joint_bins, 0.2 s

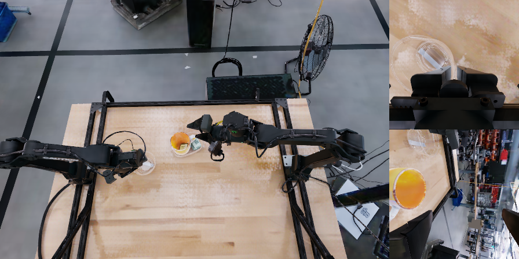R joints -14 81 54 7 0 -90, 114 -24 242, 24 91 -35, 8 34 94, 79. L joints 3 72 40 -48 -5 -116, 20 240 63, 10 -17 -98, -48 85 -20, 7. Camera -211 -28 996, 40 0 -91, -2 -100 -1

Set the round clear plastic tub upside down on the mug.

128 128 128 128 128 128 255 127 125 129 125 128 127 0
